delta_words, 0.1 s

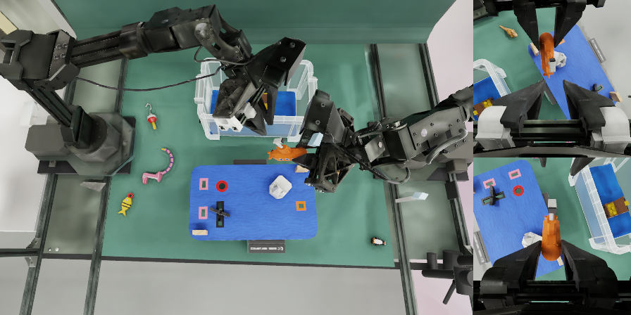R 119 573 189, -55 82 19, 34 1 94, 26. L 49 506 225, 47 79 -40, -47 -16 -87, 23. Camera 873, -1 95 30, 100 1 0

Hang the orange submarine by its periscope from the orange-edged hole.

R tipaway 0 close 26 L left 1 up 1 away 2 tipaway 0
